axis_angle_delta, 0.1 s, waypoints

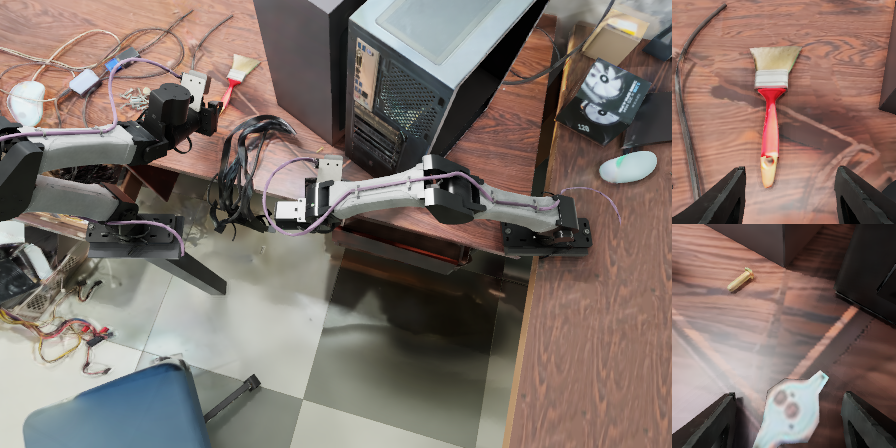R 131 21 5, 75 -5 -66, -7 -100 0, 55. L 288 303 102, 79 -26 -56, -32 -95 -1, 45. Camera -287 -6 979, 30 1 -95, 1 -100 -1

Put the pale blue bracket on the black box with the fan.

right position: 0.0 -0.3 -0.3; rotation: -0.40 0.88 -0.26 1.4; gripper: 5.0
left position: 0.1 0.0 -0.1; rotation: -1.00 0.03 0.07 0.6; gripper: 4.5
